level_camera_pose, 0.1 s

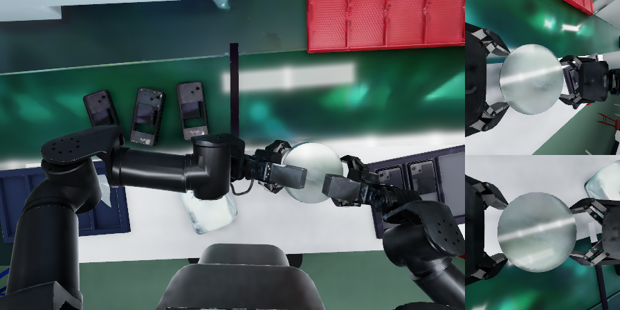R 251 810 -136, -28 96 6, 20 -1 98, 94. L 106 813 -105, 58 80 -11, -19 0 -98, 98. Camera 861, -5 99 -9, 100 5 0
R563702216472596506520499598094 L527703224558580489481500402098

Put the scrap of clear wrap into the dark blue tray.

R556701208469595509526499596088 L528701215561578482471500404088
